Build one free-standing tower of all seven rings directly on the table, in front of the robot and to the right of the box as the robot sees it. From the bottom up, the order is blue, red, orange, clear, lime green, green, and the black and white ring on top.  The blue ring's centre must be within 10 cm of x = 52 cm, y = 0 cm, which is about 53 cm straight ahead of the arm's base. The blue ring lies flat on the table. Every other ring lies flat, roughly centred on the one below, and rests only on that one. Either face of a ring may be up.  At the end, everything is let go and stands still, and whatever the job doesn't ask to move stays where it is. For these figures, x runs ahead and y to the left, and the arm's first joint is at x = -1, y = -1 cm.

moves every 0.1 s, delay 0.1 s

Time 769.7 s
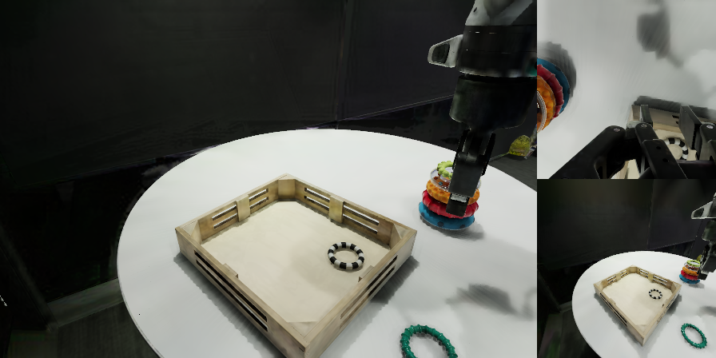C529 R562563334499600498440498420032e645443267

R483505472502502499500
R482505470502503500500
R479507465502503500500
R483505472502503500500
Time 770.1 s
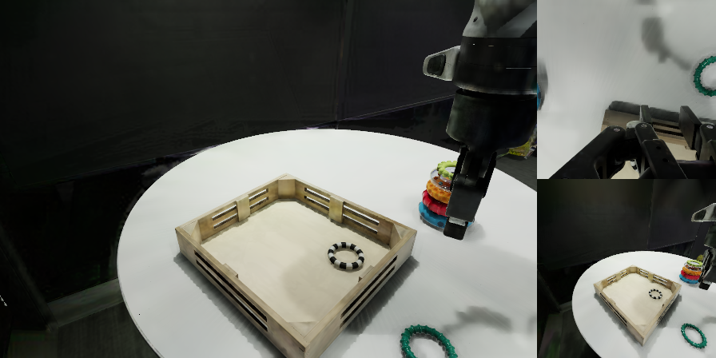C529 R557565325500600498441499420032e644443266

R482506470502503500500
R481506469502503500500
R478507464502503500500
R482506472
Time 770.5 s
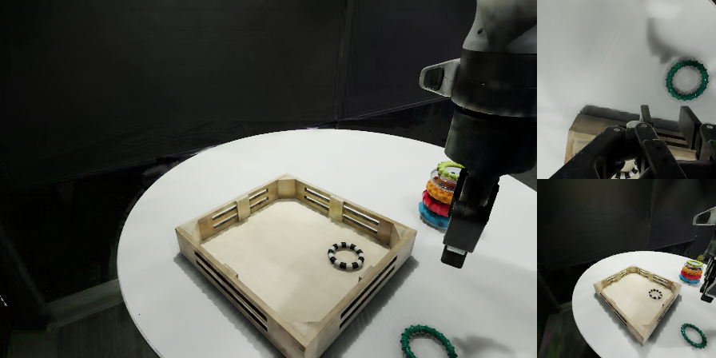C529 R552567315500600499440499420032e643443264

R482511473
R483515477
R483518478
R483518479
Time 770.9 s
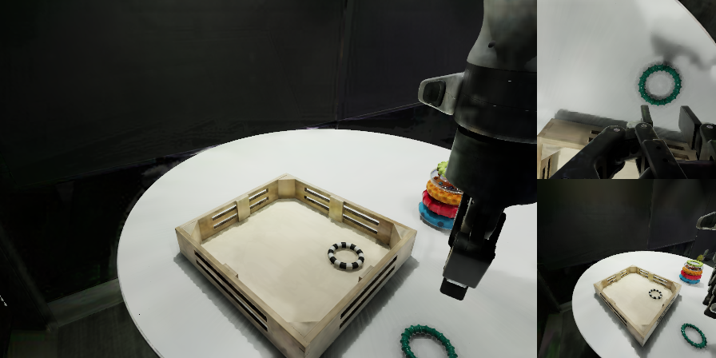C529 R547568306500600500440500420032e642443263

R485516483
R487517489
R490517494
R492517497
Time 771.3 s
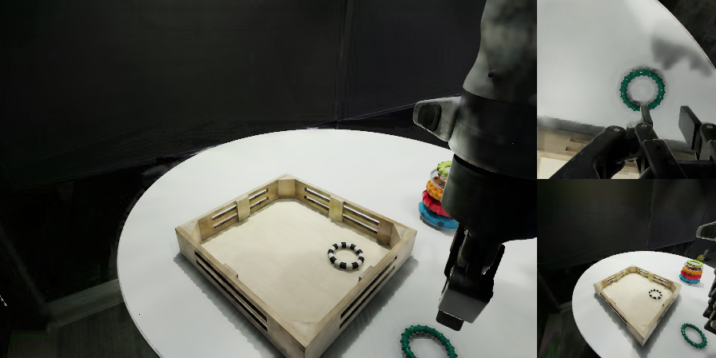C529 R545572301500600500440500420032e639444263

R493516498
R493515498
R493515497
R493515497
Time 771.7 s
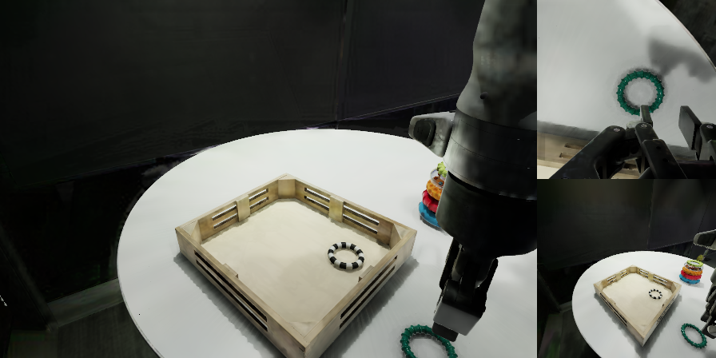C529 R544575300500600500440499420032e637444264

R493512497
R494510498
R494507499
R495506500
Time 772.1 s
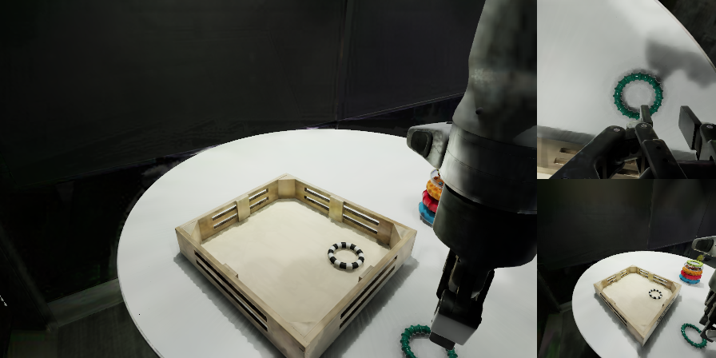C529 R544577300500600499440499420032e636444265

R495505500
R495505500
R495505500
R496503501
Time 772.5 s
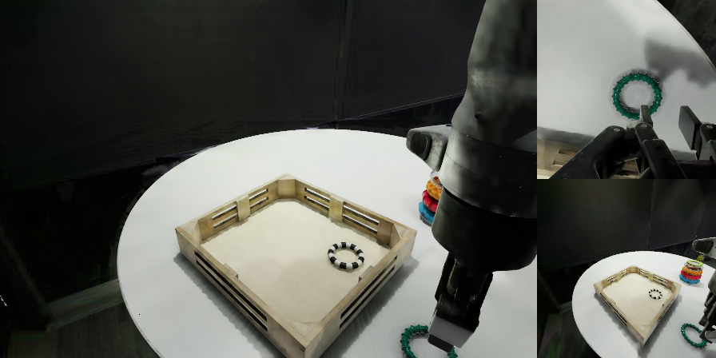C529 R543578299500600500439500421032e635445265

R497501502
R497499502
R497498503
R498499502
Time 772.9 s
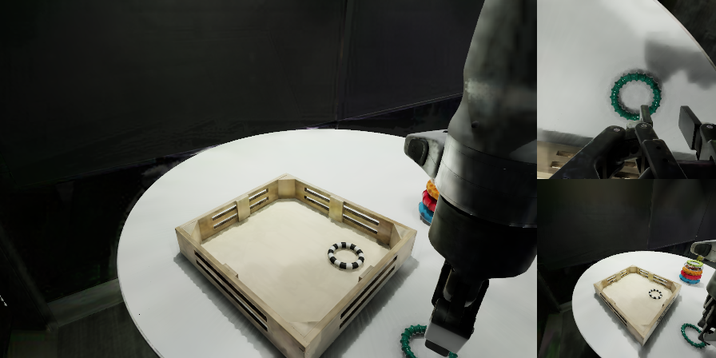C529 R543579299500600500438500421032e634445265

hold
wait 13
R500510499
R498519499
R498520499
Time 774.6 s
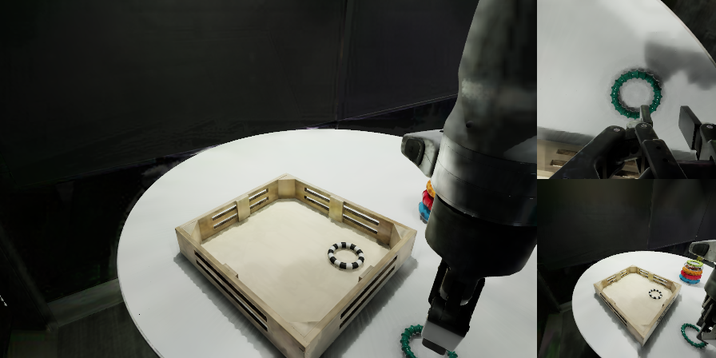C529 R542579300500600500438501421032e633445266

R496524500
R494523500
R494522501
R494520501
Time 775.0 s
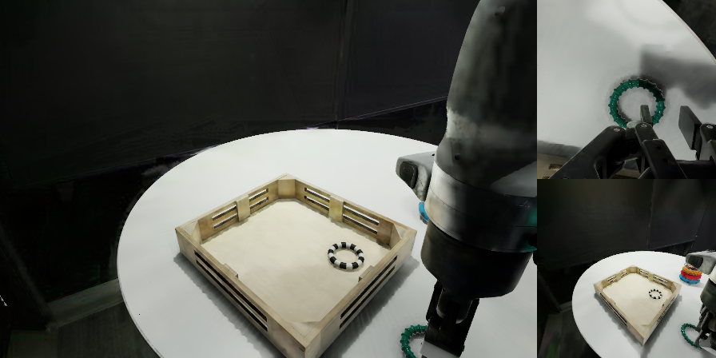C529 R543585299502600500439501421032e629447268

R495517501
R495513501
R495511501
R495510501
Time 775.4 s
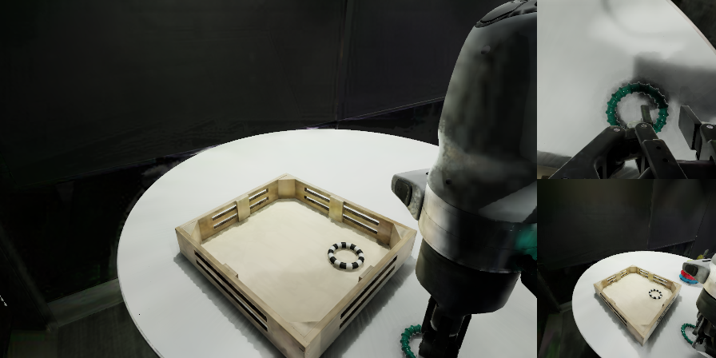C529 R543590299502600500439501421032e626448269

R495511501
R495511501
R495508501
R496506501
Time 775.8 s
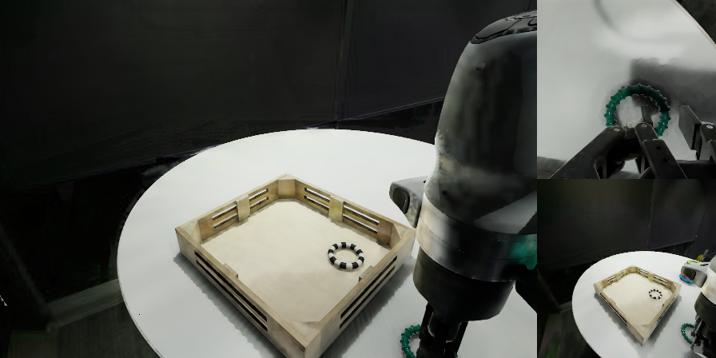C529 R543592299502600500439501421032e624449270

R495503501
R495502501500501503500
R495502501500501503500
R495502501500501503500
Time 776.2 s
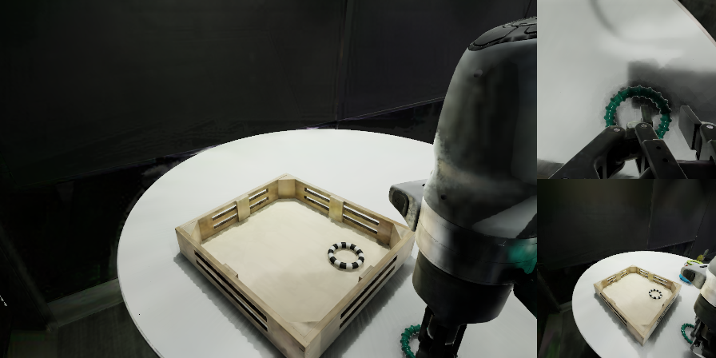C529 R543593299502600499439501421032e624449270

R497502500
R499502500
hold
hold
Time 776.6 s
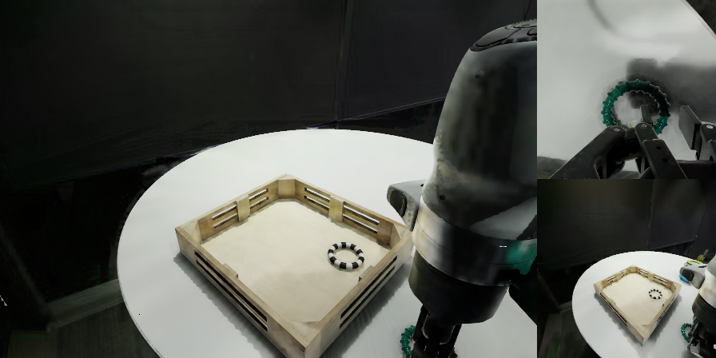C529 R541593300500600500439500421032e623449270

R502500499
R502500499
R502499499
R502499499
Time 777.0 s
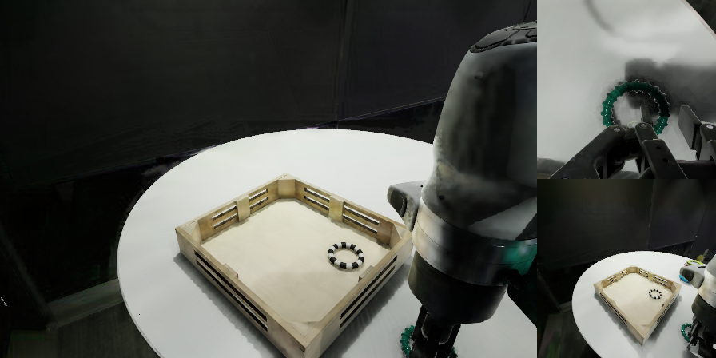C529 R541593300500600500438500421032e623449270

hold
hold
hold
R500498499
R500498499
R500498499
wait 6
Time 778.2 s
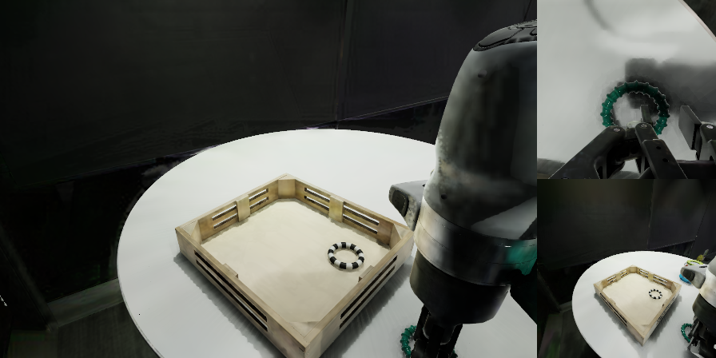C529 R541593299500600500438500421032e624449270

hold
R501500500500499500468
R500500500500500500468
R500500500500500500471
R500500500500500500481
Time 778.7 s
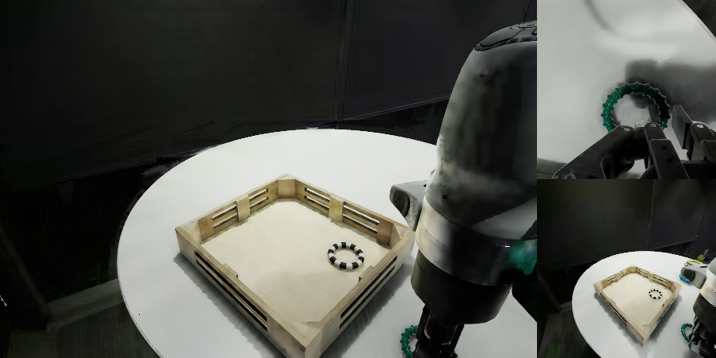C529 R542593299500600500439499421015e624449270

R500500500500500500488
R500501500500500500488
R500500500500500500488
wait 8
R500490500
R500480500
R501459501
R503441500
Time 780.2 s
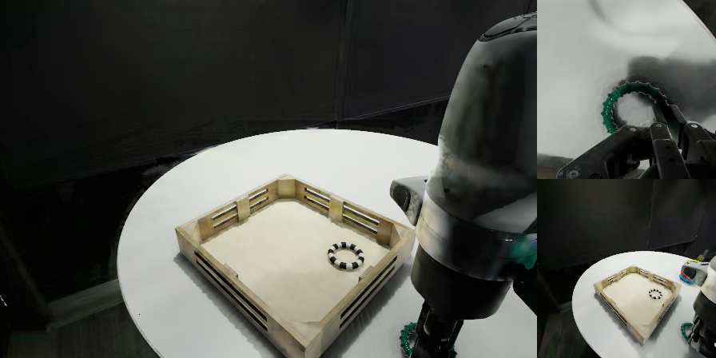C529 R541591299499600500439499421011e626448269

R508428508
R512422517
R518437527
R523454534
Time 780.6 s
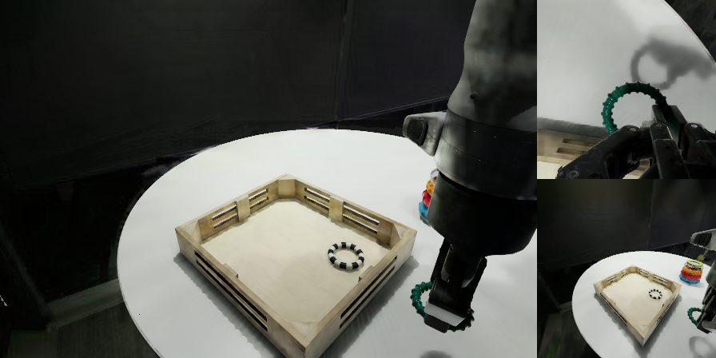C529 R542572302498600500439499421011e637444264

R525470538
R518484529
R518490530
R518493532
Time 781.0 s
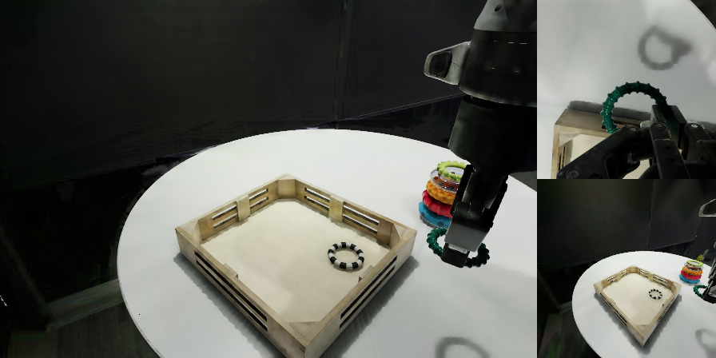C529 R549562312498600501439499421011e646443262

R521492538
R517493532
R518491534
R519491536
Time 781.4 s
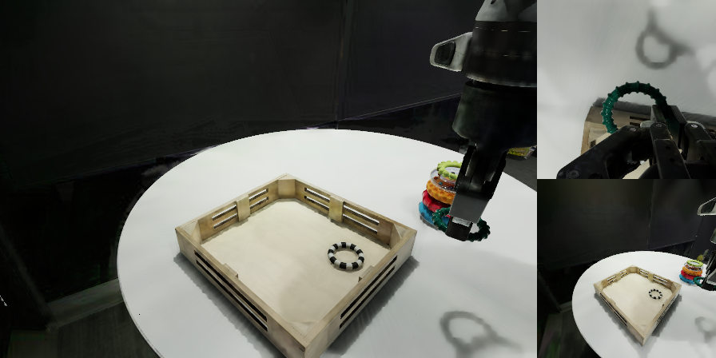C529 R555561321497600500438498421011e647443263

R522490541
R518492534500500497490
R519492536500500497490
R520492538500499497490
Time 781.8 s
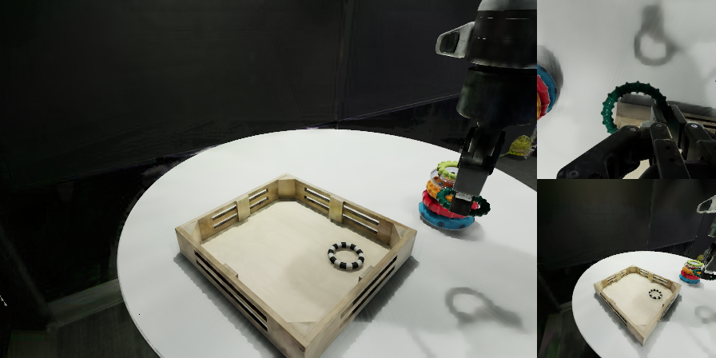C529 R561560331497600500438498421011e648443264

R523491543500499496490
R519493537500499496490
R519494539501500496490
R519495541501500496490
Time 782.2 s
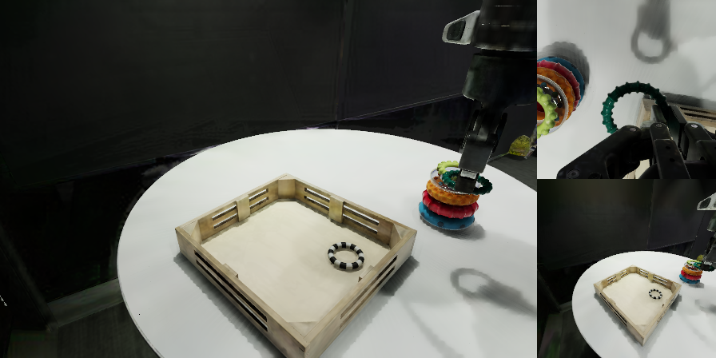C529 R567557340496600500438497421011e649443265

R522496546500499496490
R518497539500499495490
R519499540500500495490
R517501539500500495490
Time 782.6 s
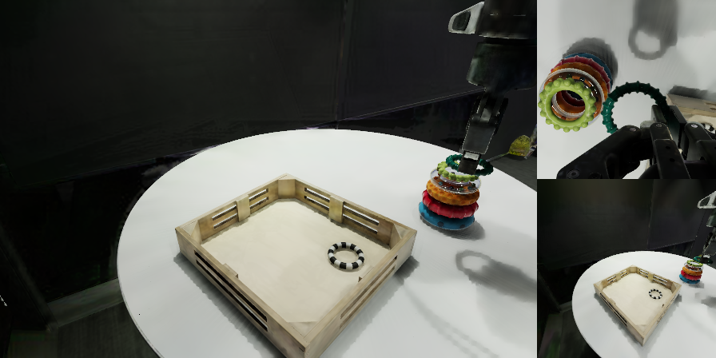C529 R573555350496600500438498421011e649443267

R517502538500499495490
R516502536500499495490
R513503532499500495490
R510506526499500495490
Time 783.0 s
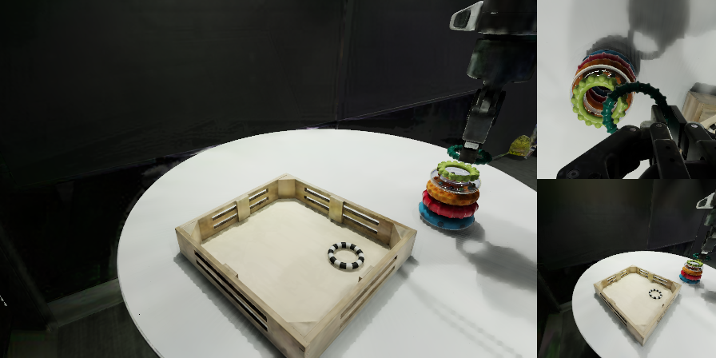C529 R578555358496600501439498421011e648443269

R507508522499500496490
R505510518499500496490
R504510517500500496490
R503510516500500497490
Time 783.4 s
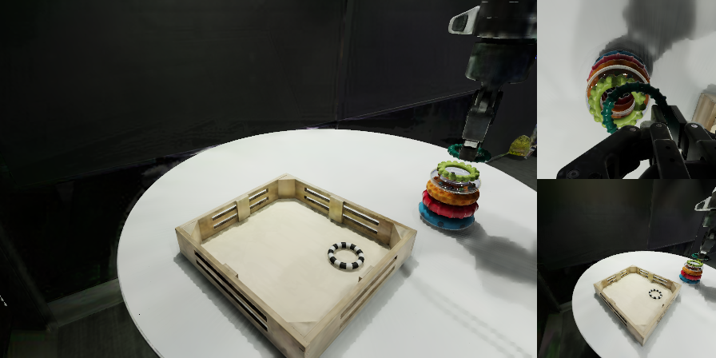C529 R580557362497600500439498421011e646444272

R502509517
R502509518
R500507517
R499506516
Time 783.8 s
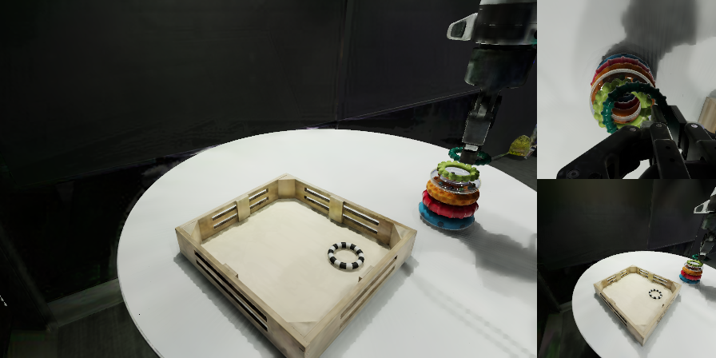C529 R582559363498600499439498421011e645444273

R498505514
R498504513
R498503513
R498503513
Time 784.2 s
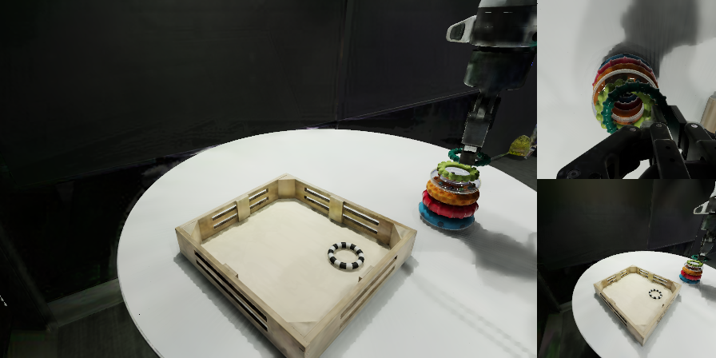C529 R582559363499600499439499421011e644444273

R498503512
R498503508
R498502504
hold
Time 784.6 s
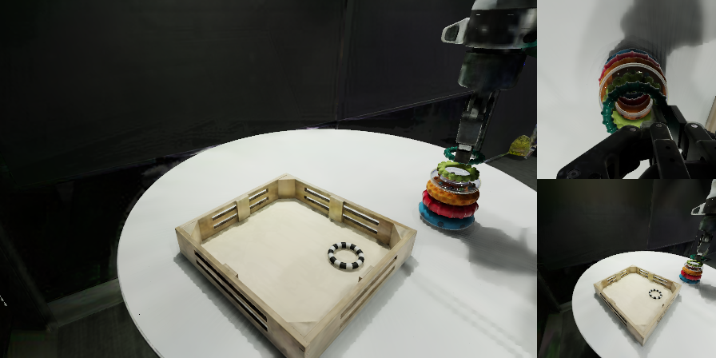C529 R581560366499600500438499421011e643445275

hold
R500498498
R501498498
R502498499
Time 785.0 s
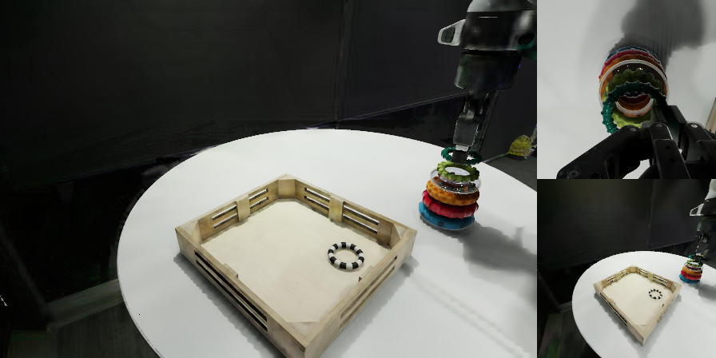C529 R581560367500600500439500421011e642445276

R502498499
R502498499
R502498498
R501498498
R501499498
R501499498
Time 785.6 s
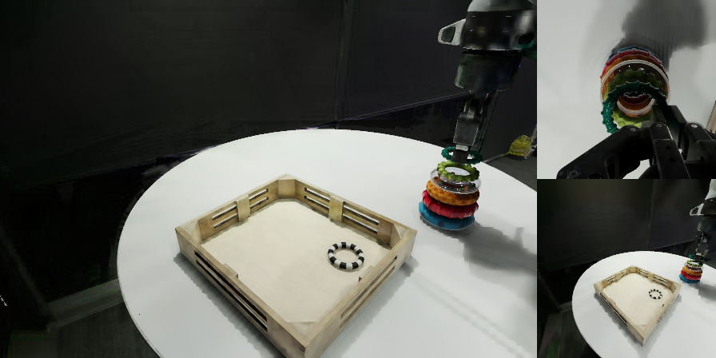C529 R581560367500600500439500421011e642445276

R501500498
R501500497
R501501497
R501501497
R501501497
R501504498
R501507498
R500509499
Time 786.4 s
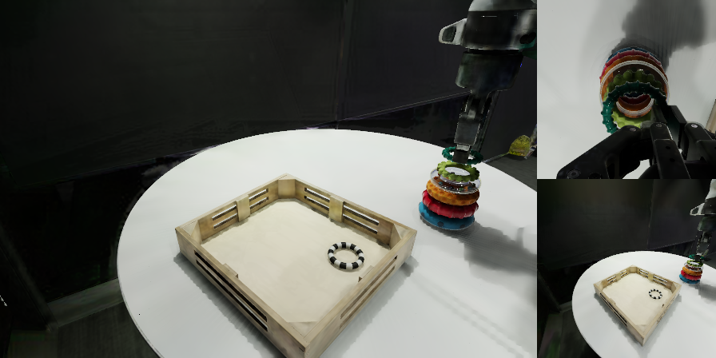C529 R581560367500600500439500421011e642445276

R499510501
R498511503
R497512504
R497511505
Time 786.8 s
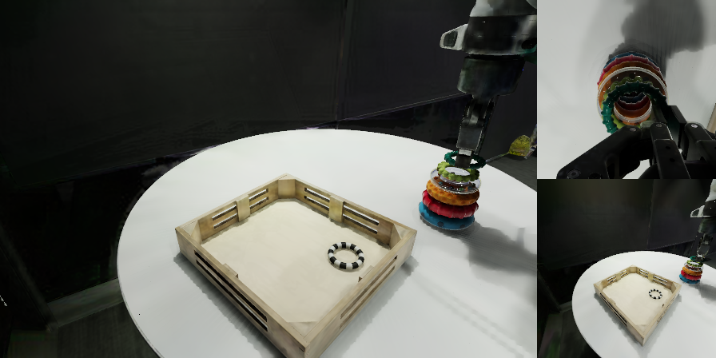C529 R582562365500600499439500421011e642445276

R497509505
R496507506
R496506506
R496506506
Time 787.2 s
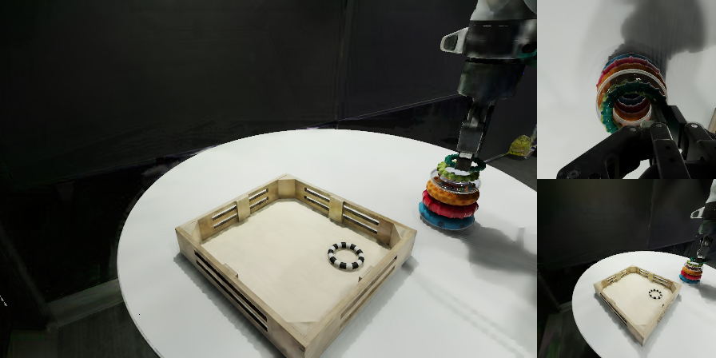C529 R582563365500600499439500421011e642445276

R496506506
R497506505
R497504504
R498502503
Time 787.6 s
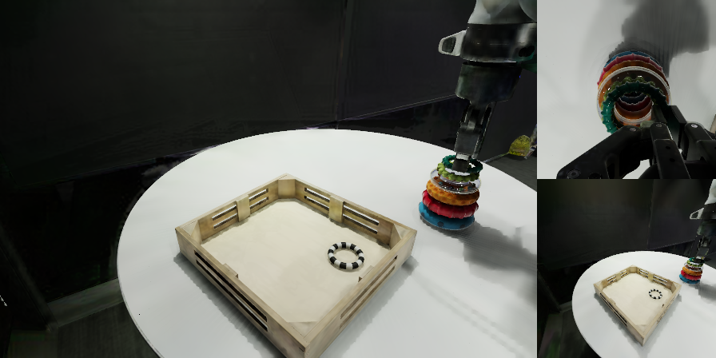C529 R582564366500600500439500421011e641445276

R498499502
R498498502
R498497501
R499498501
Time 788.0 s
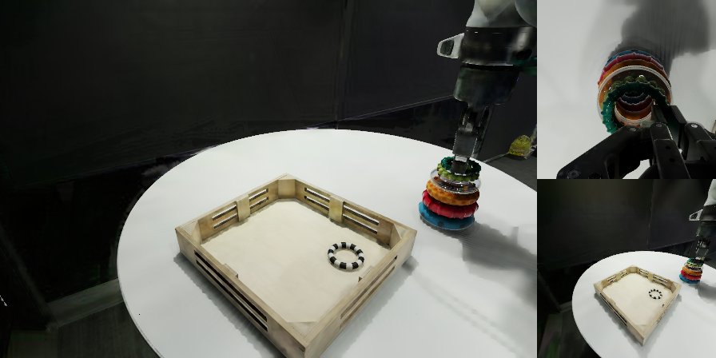C529 R581565366500600501439501421011e641446277

hold
hold
hold
hold
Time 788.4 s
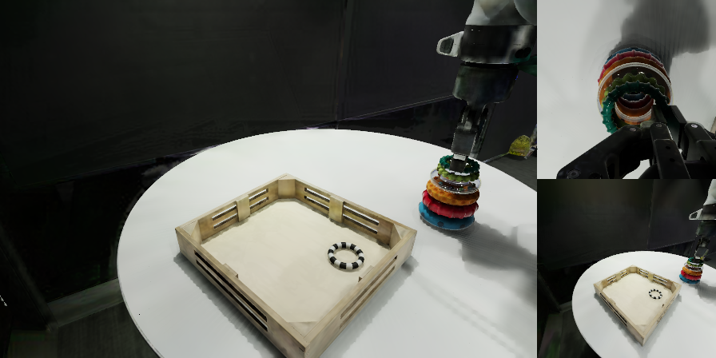C529 R581564367500600501438500421011e641446277

R501500499499500500518
R501500499499499499518
R501500499499499499518
R501500499499499499509
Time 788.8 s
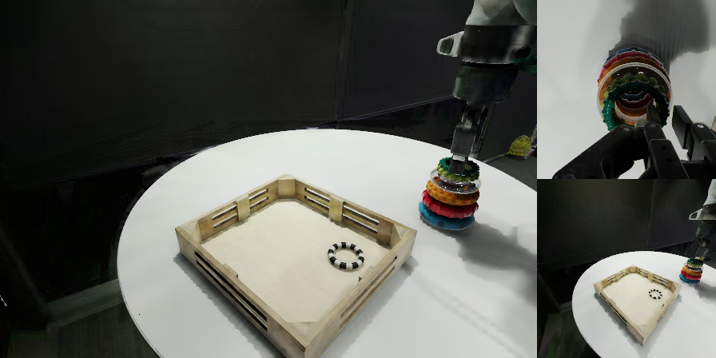C529 R581564367499600500438500421024e641446277

hold
hold
hold
hold
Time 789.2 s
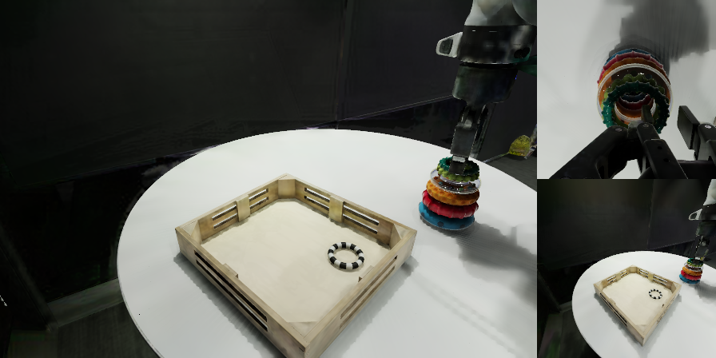C529 R581565367500600500438500421029e641446277

hold
hold
hold
hold
hold
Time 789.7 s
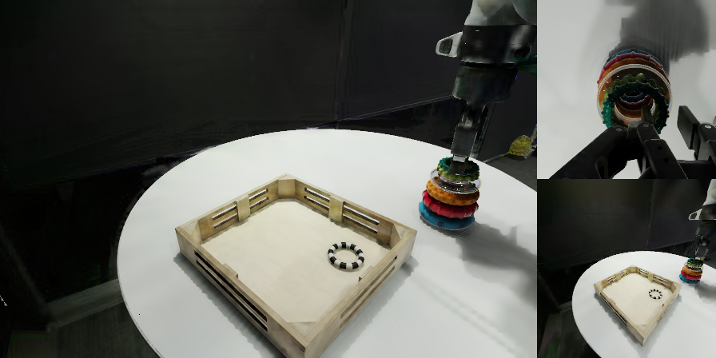C529 R581564367500600499439500421029e641446277

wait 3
R500489500
R500477500
R487474494
R475473487
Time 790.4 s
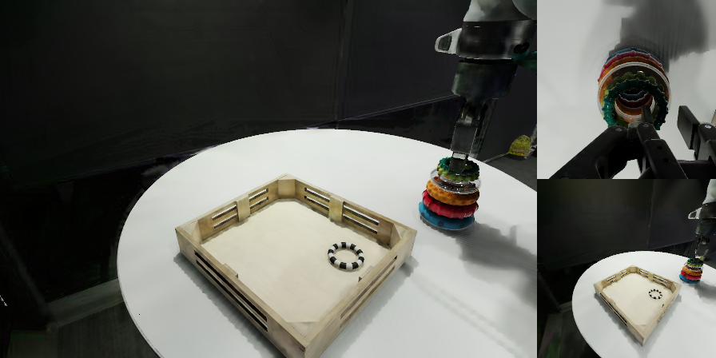C529 R580562367501600499439499421029e641446277

R473479484
R468491480
R465500478
R463507478501503500500
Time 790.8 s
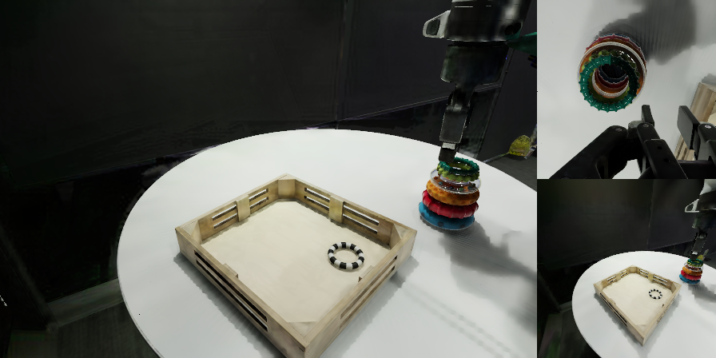C529 R573557364500600499441499419029e640445276

R459511478501503500500
R456513481501504500500
R455514483501504501500
R453514484502504501500
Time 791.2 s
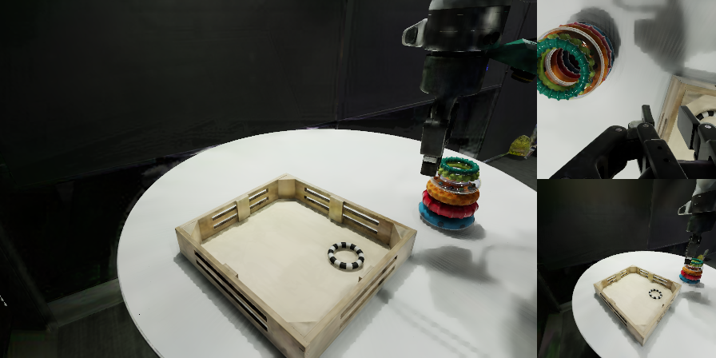C529 R561559355501600498441499419029e636446276

R452514485502504502500
R452514485502504502500
R451514484501504502500
R451514484501504502500
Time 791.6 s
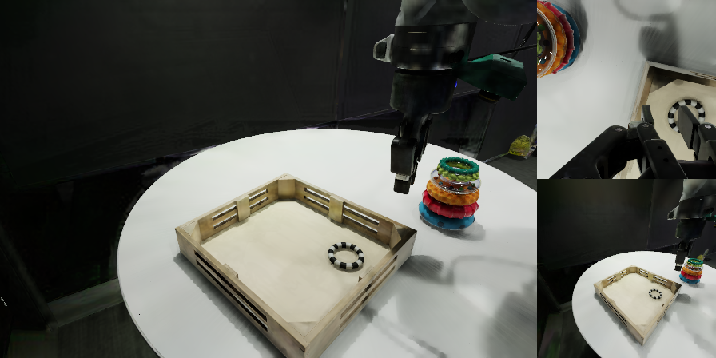C529 R549563349502600499441500419029e630448277

R451514484501504502500
R453517486502504502500
R458518488502504502500
R464518490502503502500
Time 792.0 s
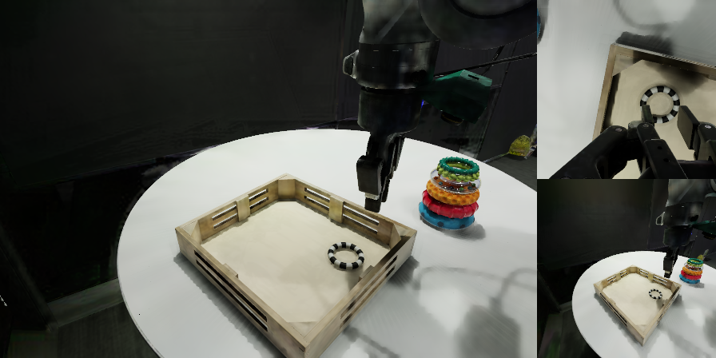C529 R537567344502600499441500419029e624451279

R469516493501503502500
R475513496501504502500
R480512498502504502500
R484512499502504502500
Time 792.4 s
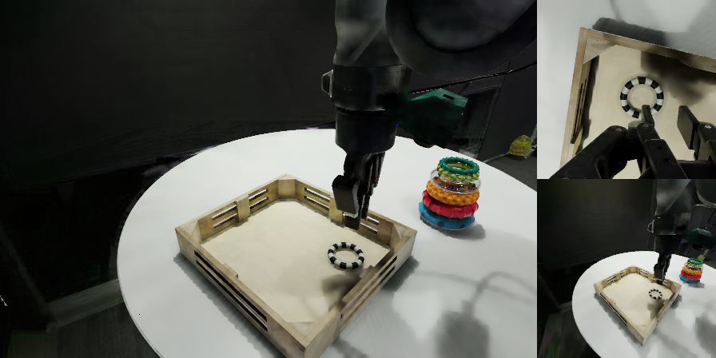C529 R530572341502600498441500419029e618454281

R487512499502504502500
R489511499502503503500
R490510500502503503500
R490510499501503502500
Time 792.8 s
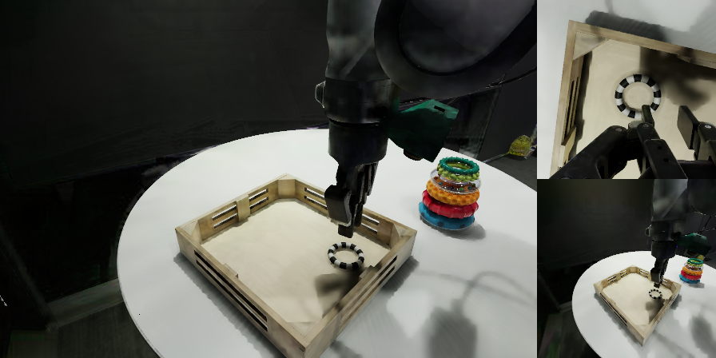C529 R528575340502600499441500419029e616455282

R491509499501503502500
R491507499501503502500
R491504499502504503500
R492502499502504503500
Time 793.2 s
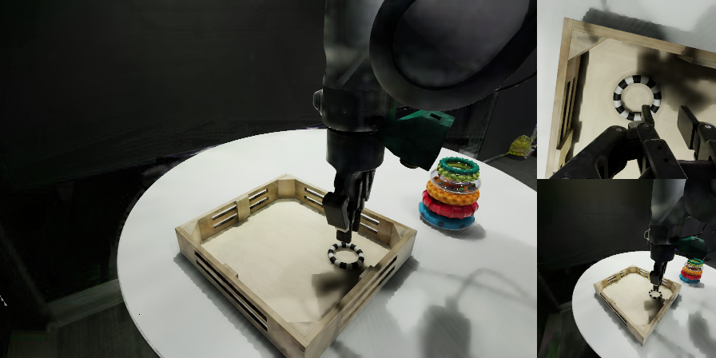C529 R528577340502600498441500419029e615456282

R492501499502504503500
R493501499501503502500
R493501499501503502500
R495501499501503502500
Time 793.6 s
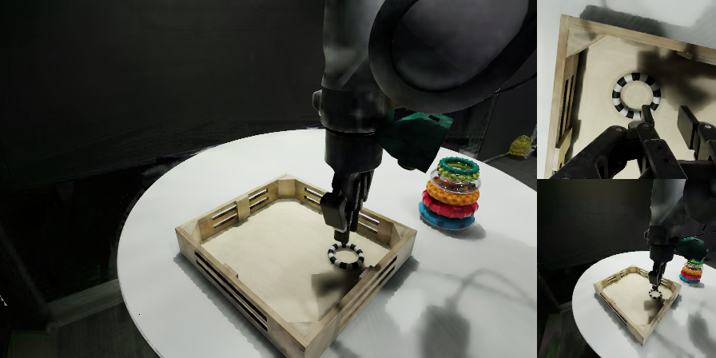C529 R527577340502600499440500420029e615457282

R497501499
hold
R502501500
R503500501
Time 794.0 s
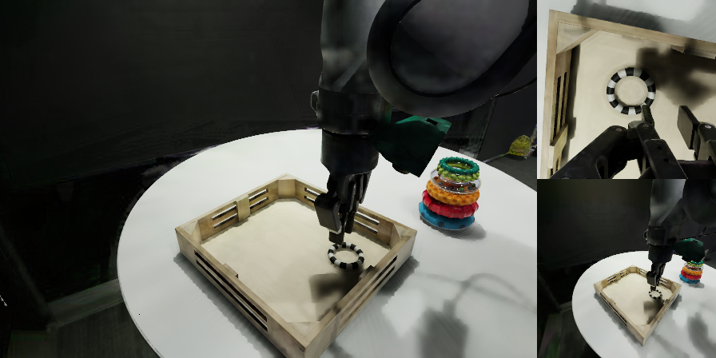C529 R525577340500600500439500421029e614457282

R503500500
R502500500
R502500499
hold
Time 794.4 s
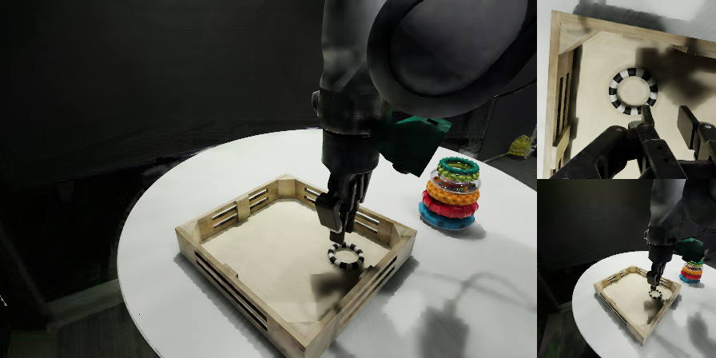C529 R525578340500600500438500421029e614457282

hold
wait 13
R500512500
R501521501
R500522501
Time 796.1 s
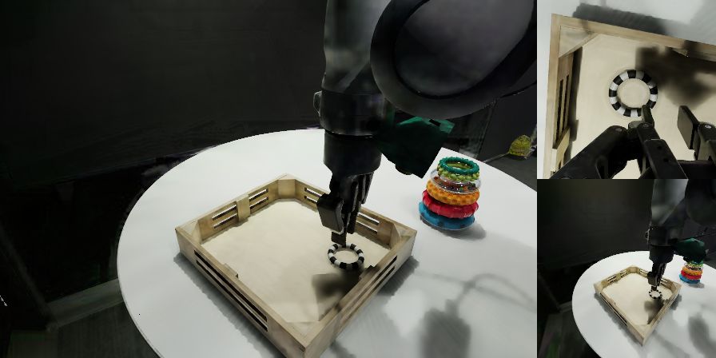C529 R526578340500600500438500421029e614457282

R499526502
R497526503
R496525503
R496523503
